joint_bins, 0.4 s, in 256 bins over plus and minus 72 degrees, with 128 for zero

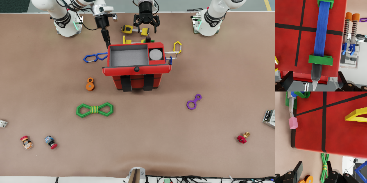R joints 90 -18 -24 -162 -101 133 50, 280 -163 202, 79 23 -57, 57 8 82, 54. L joints -75 10 -19 -134 82 90 28, 245 65 287, 99 7 -15, -8 99 -12, 90. Camera 863 31 1039, -33 -2 -94, -1 100 -2

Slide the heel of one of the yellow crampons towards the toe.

128 128 128 128 128 128 128 153 132 117 130 125 101 159 111 255
